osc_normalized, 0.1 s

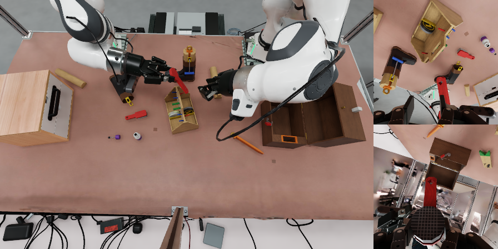R 461 -27 415, 13 97 -20, -95 6 -32, 48. L 510 93 424, -43 -50 -75, 72 -69 4, 42. Camera 836 32 936, -32 -1 -95, -2 100 0

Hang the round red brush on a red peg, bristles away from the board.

[-0.043, 0.031, -0.006, -0.040, -0.039, 0.060, 0.81, -0.032, 0.060, -0.021, 0.021, -0.010, -0.061, 0.06]
